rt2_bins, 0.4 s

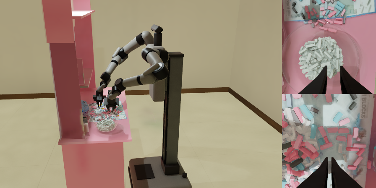R 476 -65 64, 8 10 -99, 100 -4 7, 5. L 393 182 142, 4 -42 -90, -100 0 -5, 19. Base. Camera 440 1812 850, -15 -93 -34, -99 16 0

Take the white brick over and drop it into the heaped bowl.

0 125 131 144 183 127 135 255 142 101 132 88 121 127 200 128 128 128
